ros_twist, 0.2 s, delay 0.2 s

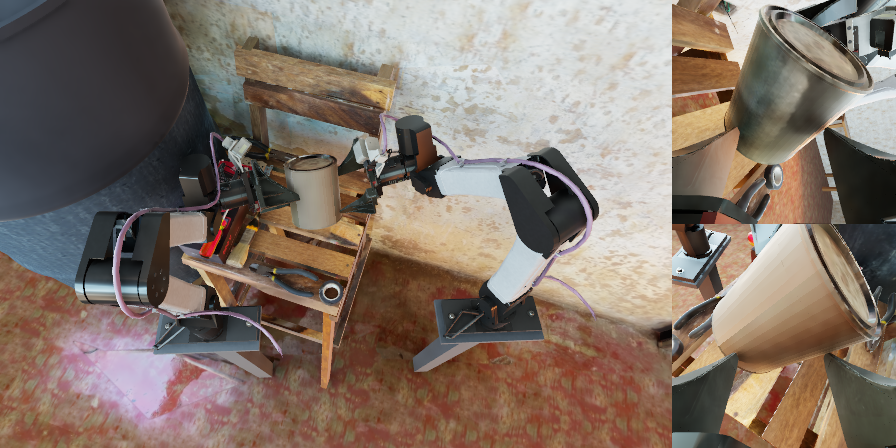R 261 14 132, -15 97 -19, 98 17 12, 87. L 244 126 139, 32 -94 -12, -40 -25 88, 87. Camera -196 39 868, 45 -2 -89, -4 -100 0

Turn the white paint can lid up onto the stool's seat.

right_twist: {linear: {x: -0.005, y: 0.015, z: -0.062}, angular: {x: 0.26, y: -0.99, z: 0.39}}
right_gripper: {position: 0.087}
left_twist: {linear: {x: -0.023, y: -0.005, z: -0.056}, angular: {x: 0.57, y: -0.88, z: 0.15}}
left_gripper: {position: 0.087}
